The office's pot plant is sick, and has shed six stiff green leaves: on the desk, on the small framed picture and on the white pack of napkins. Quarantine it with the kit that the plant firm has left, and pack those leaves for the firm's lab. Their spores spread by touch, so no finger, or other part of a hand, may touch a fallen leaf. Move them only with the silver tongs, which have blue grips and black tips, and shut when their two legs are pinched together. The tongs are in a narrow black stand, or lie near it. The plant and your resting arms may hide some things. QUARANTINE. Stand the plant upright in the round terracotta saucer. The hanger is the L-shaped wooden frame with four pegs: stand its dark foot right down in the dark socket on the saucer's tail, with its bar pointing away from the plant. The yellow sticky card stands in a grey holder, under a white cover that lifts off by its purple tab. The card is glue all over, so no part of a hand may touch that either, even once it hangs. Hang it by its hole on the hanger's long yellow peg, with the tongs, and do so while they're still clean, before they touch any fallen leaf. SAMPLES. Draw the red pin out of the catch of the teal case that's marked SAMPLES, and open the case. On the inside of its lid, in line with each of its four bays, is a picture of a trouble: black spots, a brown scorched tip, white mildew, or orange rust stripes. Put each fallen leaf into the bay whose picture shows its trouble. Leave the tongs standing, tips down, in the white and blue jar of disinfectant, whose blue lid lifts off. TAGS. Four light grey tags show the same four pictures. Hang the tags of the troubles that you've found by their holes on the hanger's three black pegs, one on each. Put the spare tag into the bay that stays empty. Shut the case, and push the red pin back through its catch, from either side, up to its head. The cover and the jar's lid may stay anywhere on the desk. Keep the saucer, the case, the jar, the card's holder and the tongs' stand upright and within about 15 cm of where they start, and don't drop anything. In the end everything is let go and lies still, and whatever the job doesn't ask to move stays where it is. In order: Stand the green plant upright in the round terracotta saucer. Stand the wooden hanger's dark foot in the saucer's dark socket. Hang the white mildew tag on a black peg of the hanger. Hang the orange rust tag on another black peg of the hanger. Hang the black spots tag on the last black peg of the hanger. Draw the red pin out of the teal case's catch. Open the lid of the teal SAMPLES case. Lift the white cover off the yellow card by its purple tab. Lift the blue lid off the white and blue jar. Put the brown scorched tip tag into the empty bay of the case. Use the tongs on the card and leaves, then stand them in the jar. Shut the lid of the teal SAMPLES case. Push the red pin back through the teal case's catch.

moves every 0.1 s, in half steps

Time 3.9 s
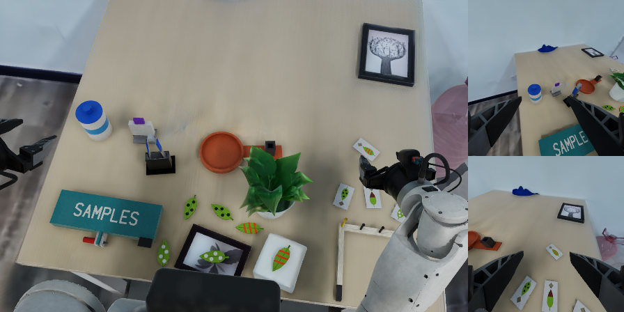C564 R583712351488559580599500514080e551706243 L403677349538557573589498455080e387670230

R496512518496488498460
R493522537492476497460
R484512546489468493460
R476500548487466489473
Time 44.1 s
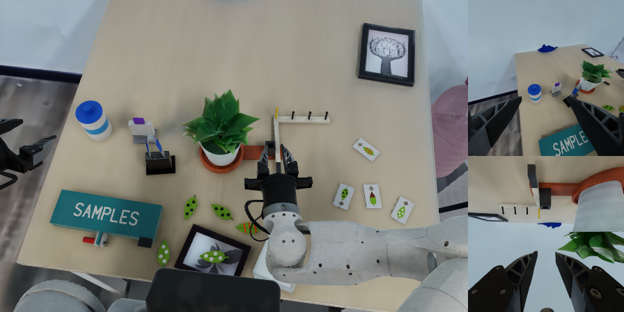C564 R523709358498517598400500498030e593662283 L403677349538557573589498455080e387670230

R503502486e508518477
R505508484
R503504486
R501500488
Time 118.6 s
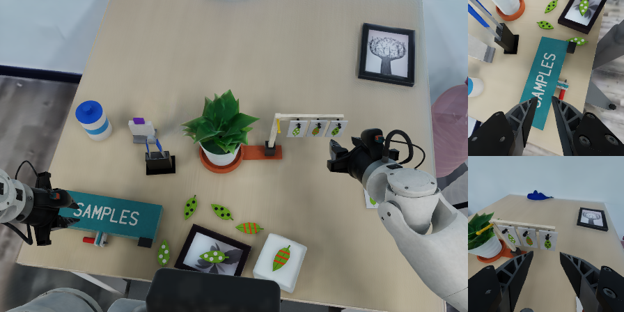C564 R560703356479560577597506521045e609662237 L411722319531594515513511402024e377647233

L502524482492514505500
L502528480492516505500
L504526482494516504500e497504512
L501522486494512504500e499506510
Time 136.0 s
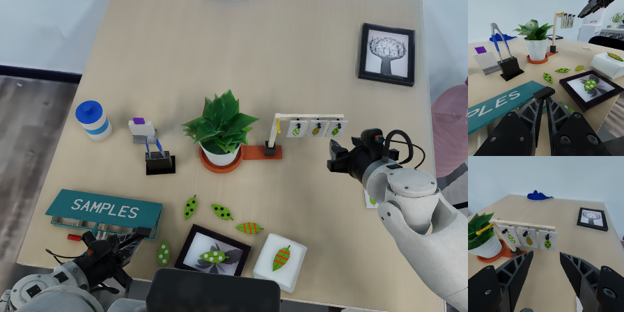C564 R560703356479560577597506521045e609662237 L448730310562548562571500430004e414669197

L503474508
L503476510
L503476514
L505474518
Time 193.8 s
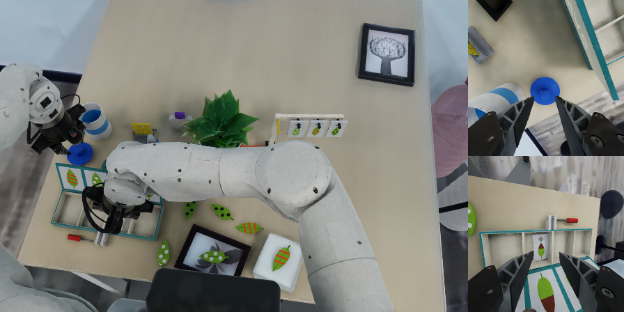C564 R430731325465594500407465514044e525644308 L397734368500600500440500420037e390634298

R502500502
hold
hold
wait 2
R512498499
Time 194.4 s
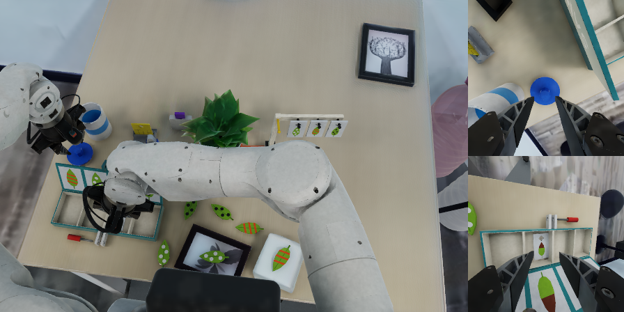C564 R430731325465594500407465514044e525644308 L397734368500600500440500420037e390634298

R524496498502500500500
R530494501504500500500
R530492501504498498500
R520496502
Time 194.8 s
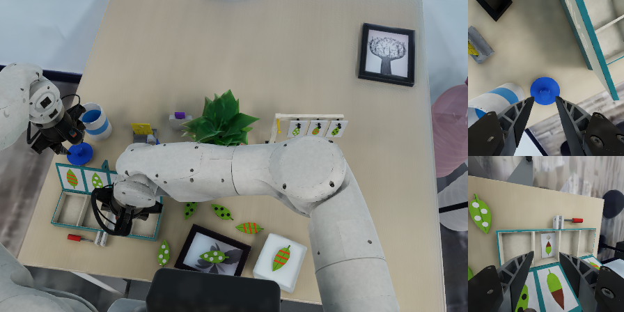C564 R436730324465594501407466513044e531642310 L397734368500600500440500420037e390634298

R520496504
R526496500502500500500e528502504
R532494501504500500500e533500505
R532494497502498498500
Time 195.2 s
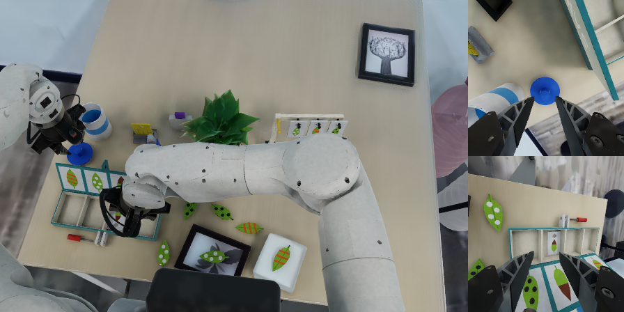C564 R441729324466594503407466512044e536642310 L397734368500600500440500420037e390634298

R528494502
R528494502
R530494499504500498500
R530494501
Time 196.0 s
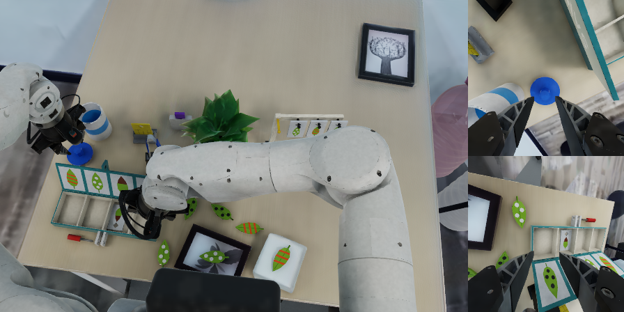C564 R451727323468595504406467509044e545638311 L397734368500600500440500420037e390634298

R532494501504498498500
R532494501
R526494502
R528494502504500500500
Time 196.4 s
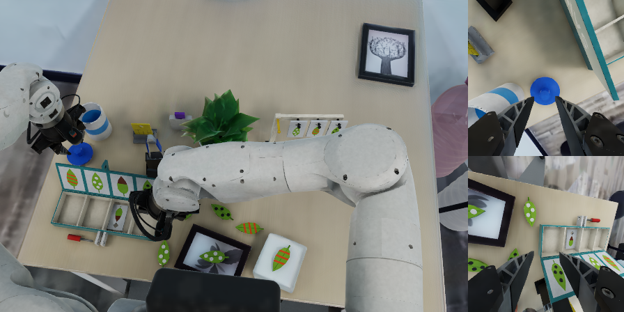C564 R457726323469595505405468507044e550636311 L397734368500600500440500420037e390634298

R530494499
R530494499502498498500
R530494501
R528494502504500498500
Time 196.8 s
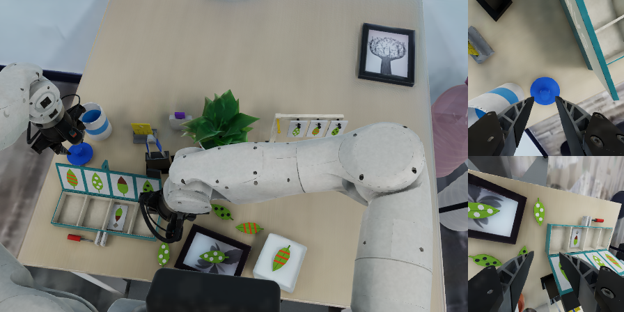C564 R463724322469595507405469506044e555634310 L397734368500600500440500420037e390634298

R528494500
R530494499502498498500
R532494501
R532494501504498498500
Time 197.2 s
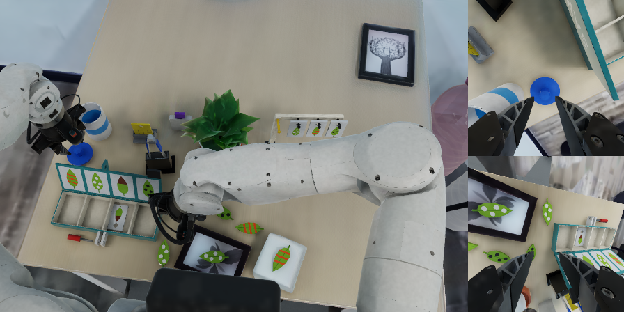C564 R468723322470595508405470505044e560632309 L397734368500600500440500420037e390634298

R528494500
R528494500
R530494501
R530494499502500498500
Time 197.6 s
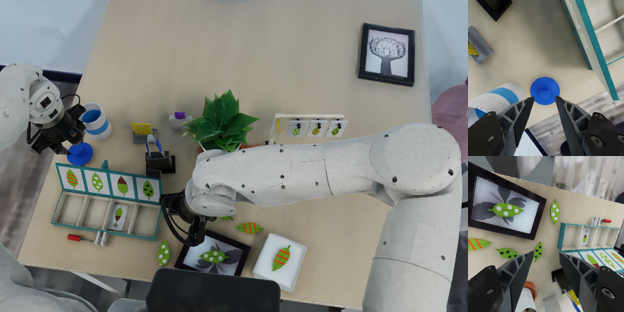C564 R474722321471595509404471504044e565630307 L397734368500600500440500420037e390634298

R530492499504498498500
R526494500
R528494500
R528494500502498500500
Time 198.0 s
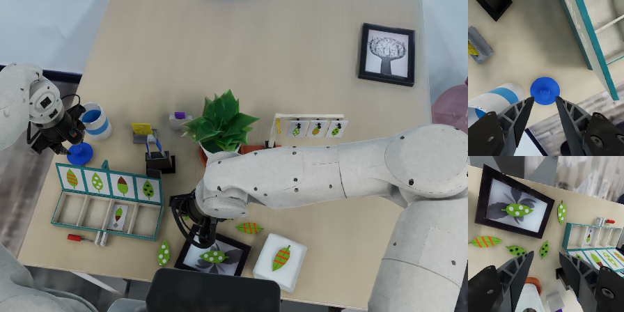C564 R478721321472595510404472503044e569628306 L397734368500600500440500420037e390634298

R530494499504498498500
R530492499
R528492500
R528494502502500498500
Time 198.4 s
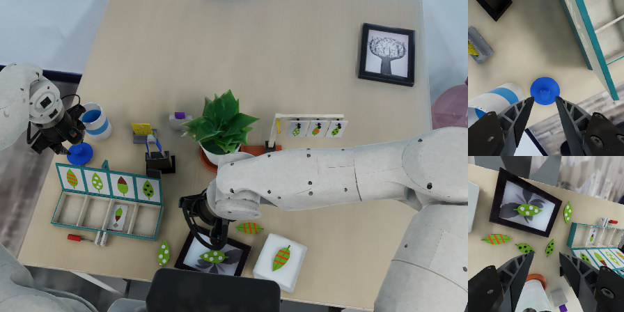C564 R485720321473596511404473501044e574626303 L397734368500600500440500420037e390634298

R530494499
R532494497502498498500
R532494499
R528494500504498500500
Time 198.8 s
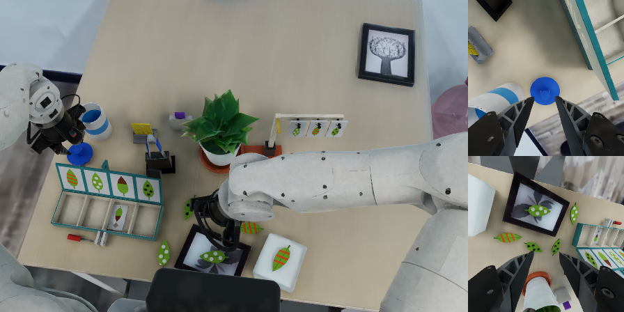C564 R491719320474596512404474499044e578624301 L397734368500600500440500420037e390634298

R526494500
R528494498502500498500
R530492499
R530492499502498498500
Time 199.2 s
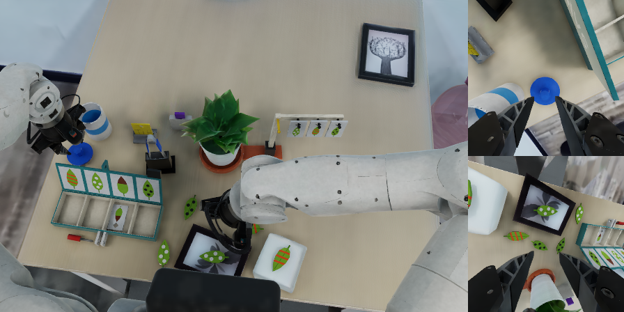C564 R496718320475596513403475498044e583623298 L397734368500600500440500420037e390634298

R528494500
R528494500
R528494500502500498500
R530492499504500498500
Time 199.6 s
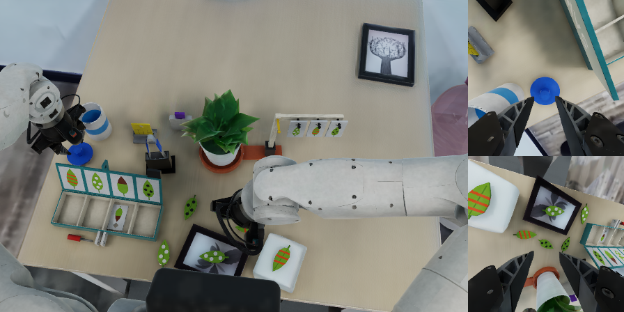C564 R501716319476596514403476497044e587621294 L397734368500600500440500420037e390634298

R530492497
R528494500502498500500
R528494500
R528494498502500498500e518486478
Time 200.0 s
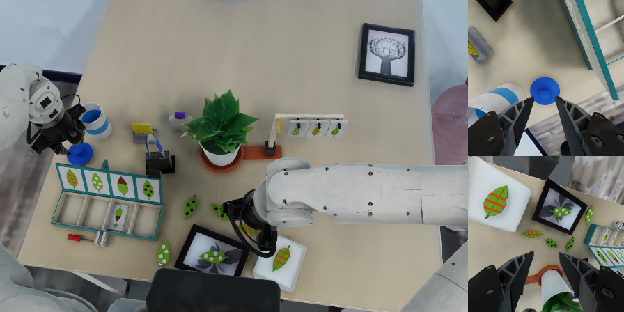C564 R507715319476596515403477496044e592620290 L397734368500600500440500420037e390634298

R530492499e518486478
R528490502504498498500
R526492502
R526494498
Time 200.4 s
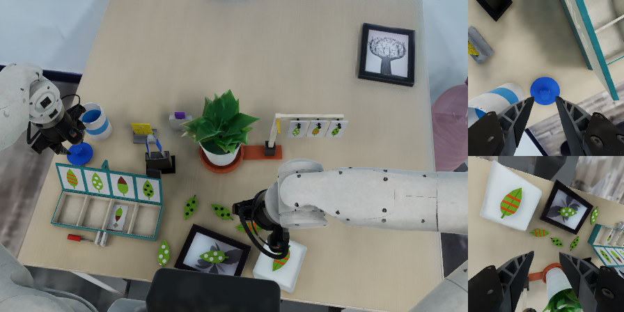C564 R513714318478596517403478495044e595619285 L397734368500600500440500420037e390634298

R528494498502500500500
R530492499502498500500
R530492497502498498500
R526492500
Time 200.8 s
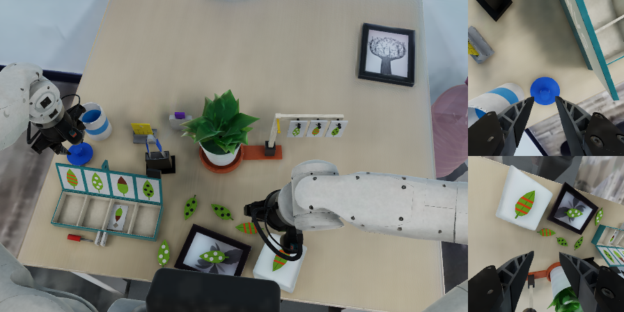C564 R518713318478596517402479493044e600618280 L397734368500600500440500420037e390634298

R526494498
R528494500504500500500
R530492499
R530492497502498498500
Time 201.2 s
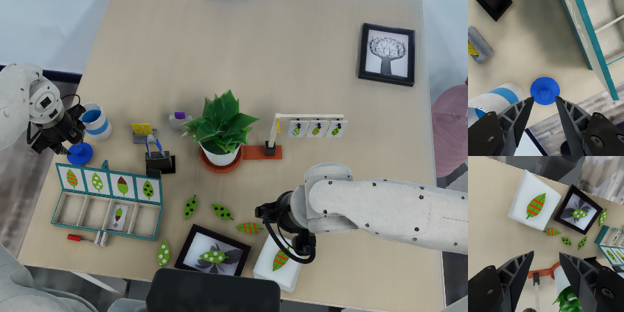C564 R524712317479596519402480492044e603619274 L397734368500600500440500420037e389633297

R526492500
R526494500 L506492499502504502500
R528494500502500500500 L512482497504510502500
R530492499504500500500 L514478495506512501500
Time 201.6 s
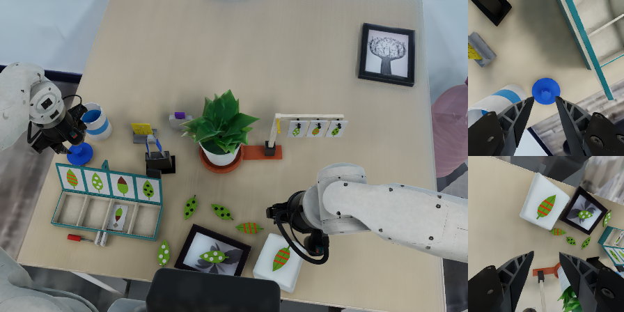C564 R529711317480596520402481491044e607620268 L399732368499600502437501423037e388633296

R530492497 L514478495506512501500
R526494498502500498500 L514480495506510499500
R526494500 L516478495506510501500
R528492498 L516478495508512501500
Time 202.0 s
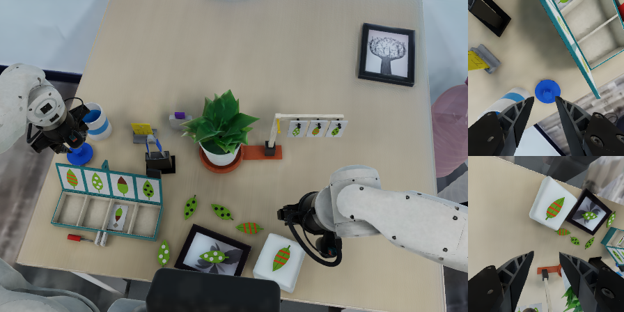C564 R535710316481596521402483490043e610622261 L401728367498600506431503428037e385631292

R530492499502500498500 L520476494508514501500
R530492499 L517476493508512501500
R526494498502500500500 L518478495506512501500
R526494500504500500500 L518478495506512501500
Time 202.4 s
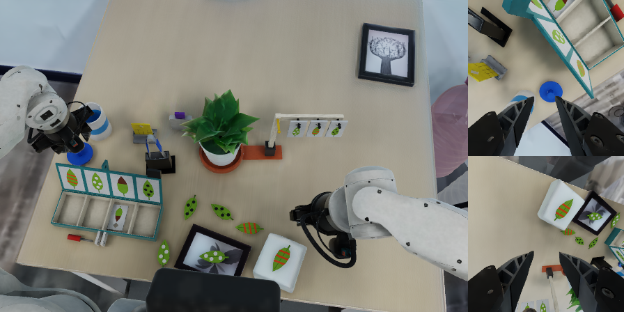C564 R541708316482596522402484489043e612624254 L404724365498599511424506435037e383630287

R526494498 L520478494508512501500
R528492498502500500500 L521478492508512501500
R530492497 L521476492508512501500
R526494500502500498500 L520478494506512501500
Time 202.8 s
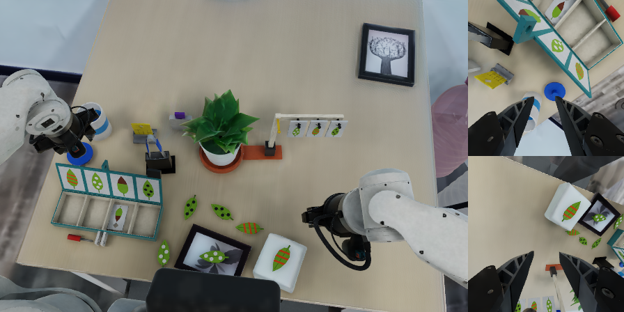C564 R546707315483596523402485488043e614628247 L408720363497599516419508442037e380630283

R526494500 L520480494506510501500
R528494498502498500500 L521480492508512501500
R530492499 L523480492508512501500
R528492500502502500500 L523480492508512501500
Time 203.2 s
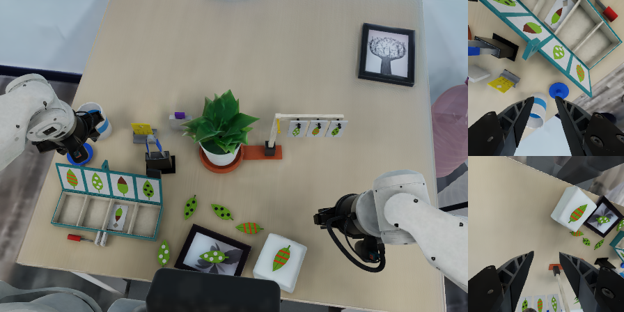C564 R552706315483596523402486486043e614632240 L412716362498598522414509449037e379630280

R526494502 L521482492508510503500
R526494500504500498500 L521484490506508503509
R528492500 L523484492506510501509
R528492498502500500500 L523482492508510501505
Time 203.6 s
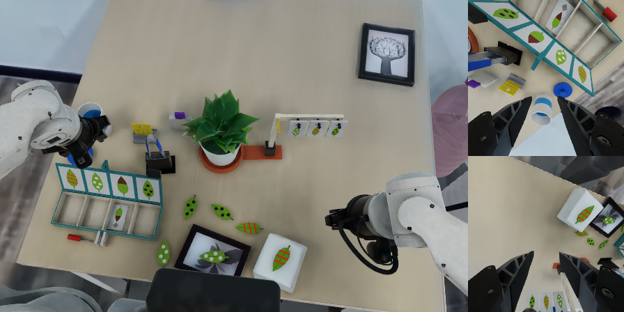C564 R557705314485596525402488485043e614636235 L416713360497596526411510455045e378631277

R530492499502500500500 L525482490508510501500
R526492502502500500500 L523484492508510501500
R526492502 L523486492508510503500
R528494500502500500500 L525488492508508503500
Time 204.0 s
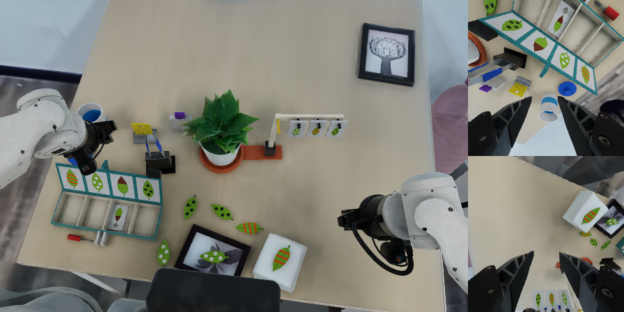C564 R563703315486595527402490484043e614639230 L421710358497595532408510462045e377632275

R530494499504500498500 L527488492508508503500
R527508486 L525488490508508503500
R522522472490498501500 L523488490506508501500e497512492
R526524472490498501500 L525490492506508501500
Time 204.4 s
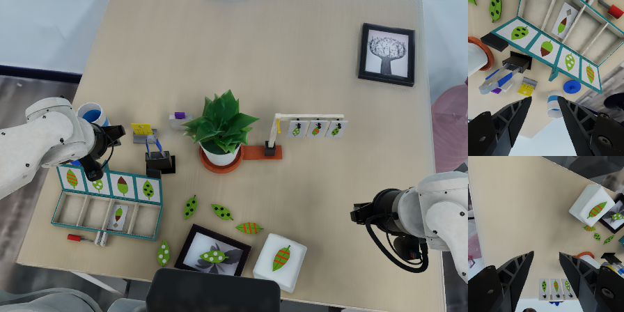C564 R568699317486594532402492483043e613635226 L426708356497593537406510468045e376633273

R530522473492498499500 L527496490506508503500
R534522473492500499500 L529498488508508503500
R532516477494500499500 L529496490508508503500
R529508486 L525498488506508503500
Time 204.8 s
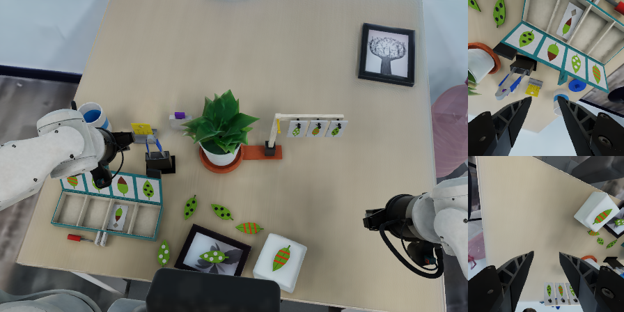C564 R574700314487594530402492482043e612628222 L431707355497590543404510474045e376633273

R529502490 L525500490506508503500
R531502491498500498500 L529502490506506503500
R531500491 L531504489506506503500
R529498492500500498500 L531504489506508503500
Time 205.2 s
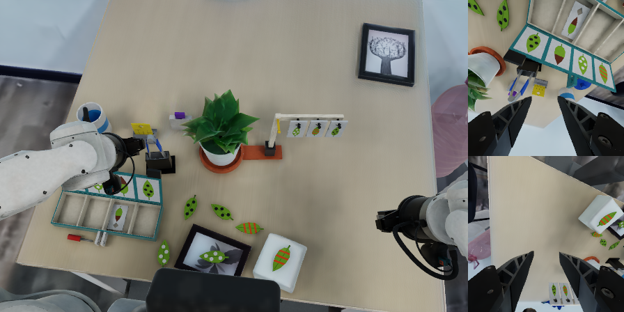C564 R579700313488595530402493481043e611624219 L437707353497588548403509478045e377633275

R530498494 L527504492506506503500
R530496495500500498500 L526508494506506505500
R530496497502500498500 L528512494506506505500
R532496495502500498500e489468491 L530514494506506503500
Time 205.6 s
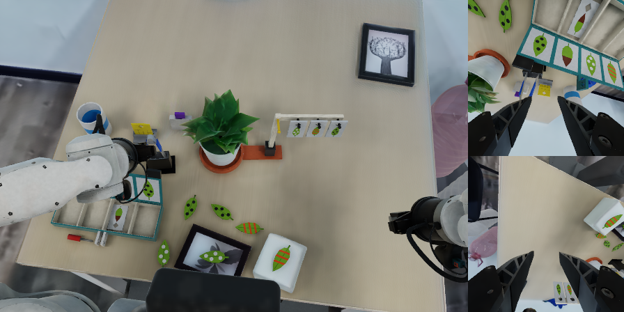C564 R584698313489594531402495480043e609621217 L442708353496585553402507482045e378633279

R532496495e489464493 L530514495506506505500
R531502487498500496500 L526512496504506506500
R527502490 L522516496504506504500e510512521
R526496496 L518516500506504503500e510514519
